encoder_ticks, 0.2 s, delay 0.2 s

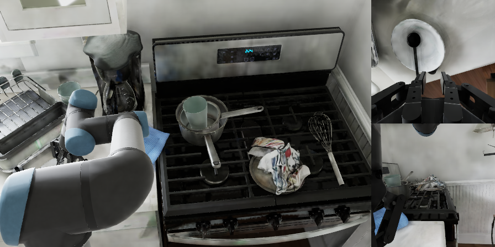R joints -158 -75 108 -115 -66 37, 382 412 121, -27 33 -90, -31 -92 -24, 25. Camera -186 -107 1103, 64 13 -76, 20 -98 0
254,1199,3274,734,1302,2467,25

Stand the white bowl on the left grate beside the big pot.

226,1175,3419,446,1325,2437,26
